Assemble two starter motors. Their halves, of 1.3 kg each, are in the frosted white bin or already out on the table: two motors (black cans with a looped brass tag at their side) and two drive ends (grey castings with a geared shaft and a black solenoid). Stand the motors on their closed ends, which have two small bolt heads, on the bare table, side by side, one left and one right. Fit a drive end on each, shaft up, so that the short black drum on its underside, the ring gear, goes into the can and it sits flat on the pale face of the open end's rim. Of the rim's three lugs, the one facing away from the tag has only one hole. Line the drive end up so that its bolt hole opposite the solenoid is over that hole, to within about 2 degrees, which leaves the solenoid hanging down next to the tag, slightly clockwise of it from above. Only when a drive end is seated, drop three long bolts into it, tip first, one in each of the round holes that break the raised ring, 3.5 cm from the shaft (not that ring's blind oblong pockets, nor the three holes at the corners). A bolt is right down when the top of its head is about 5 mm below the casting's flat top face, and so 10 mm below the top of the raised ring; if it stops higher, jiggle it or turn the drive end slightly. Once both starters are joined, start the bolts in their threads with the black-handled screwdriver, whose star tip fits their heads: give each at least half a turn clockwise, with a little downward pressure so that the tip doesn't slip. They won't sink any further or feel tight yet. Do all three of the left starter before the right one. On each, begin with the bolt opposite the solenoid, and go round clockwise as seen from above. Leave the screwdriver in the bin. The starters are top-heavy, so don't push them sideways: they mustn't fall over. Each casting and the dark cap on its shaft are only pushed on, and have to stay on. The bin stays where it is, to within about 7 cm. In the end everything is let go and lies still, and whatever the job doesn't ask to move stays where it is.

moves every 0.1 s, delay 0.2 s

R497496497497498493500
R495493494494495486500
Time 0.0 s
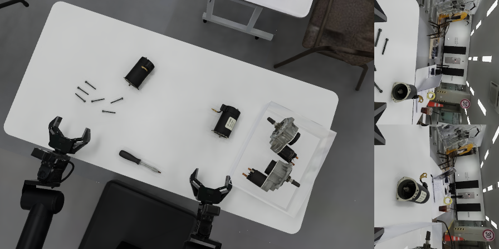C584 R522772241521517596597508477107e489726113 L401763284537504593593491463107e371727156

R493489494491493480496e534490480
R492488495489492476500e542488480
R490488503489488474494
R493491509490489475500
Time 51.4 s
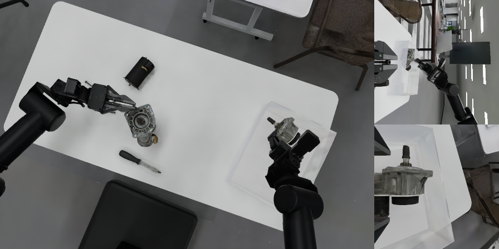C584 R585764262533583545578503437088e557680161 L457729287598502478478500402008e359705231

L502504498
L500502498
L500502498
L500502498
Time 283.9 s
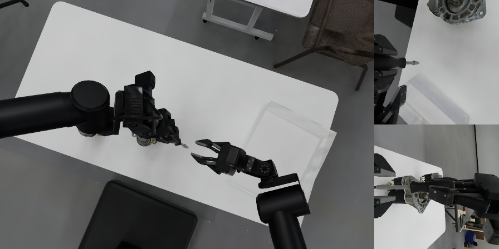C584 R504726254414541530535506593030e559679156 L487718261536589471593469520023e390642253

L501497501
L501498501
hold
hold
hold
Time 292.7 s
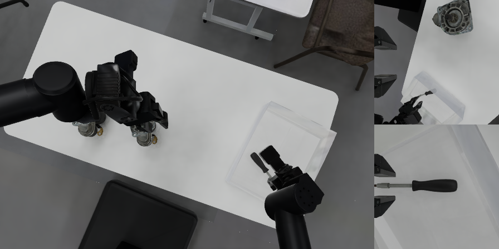C584 R577774229500600500579500561029e558680158 L479697268537589472593468521040e381635251

R500471502
R501476502
R500487501
R501496501
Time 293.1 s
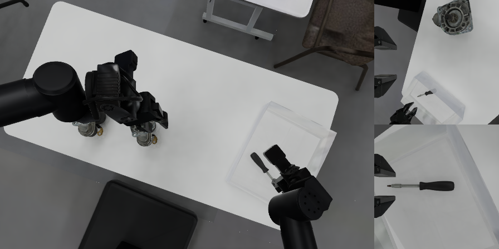C584 R577759229500600500579500561029e561673155 L479697268537589472593468521040e381635251

hold
hold
hold
hold
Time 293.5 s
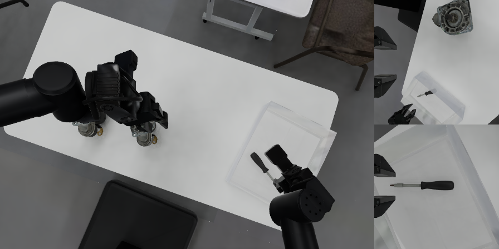C584 R577757230500600500579499561029e561672155 L479697268537589472593468521040e381635251

hold
hold
hold
hold
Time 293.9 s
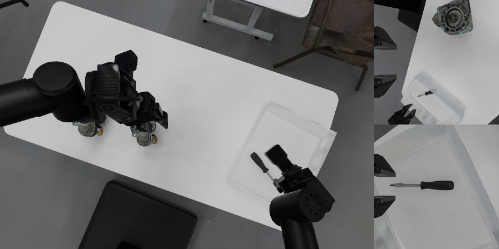C584 R577757230500600501579499561029e561672155 L479697268537589472593468521040e381635251

hold
hold
hold
hold
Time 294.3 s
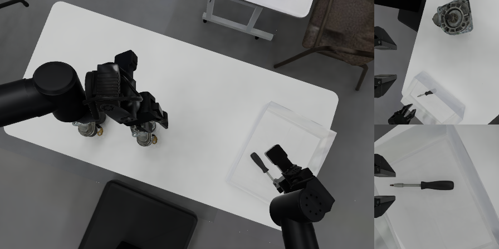C584 R577757230500600501579499561029e561672155 L479697268537589472593468521040e381635251

hold
hold
hold
hold
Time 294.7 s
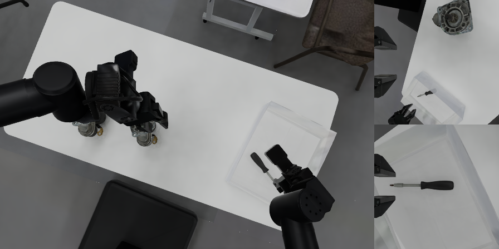C584 R577757230500600501579499561029e561672155 L479697268537589472593468521040e381635251

done
